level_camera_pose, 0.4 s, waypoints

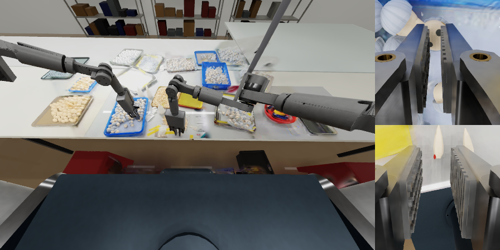R -56 593 320, 1 100 -2, 97 -1 -23, 17. L -331 564 427, 2 100 0, 17 0 -99, 7. Base. Head 0 57. Camera 618, 1 84 54, 100 -1 0
R486648330501600498597499477017 L417641357502600500517500401007 B500500500 E500500

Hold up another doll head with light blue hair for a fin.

R486649330501600497597498476019 L417642357500600499517499401009 E500499
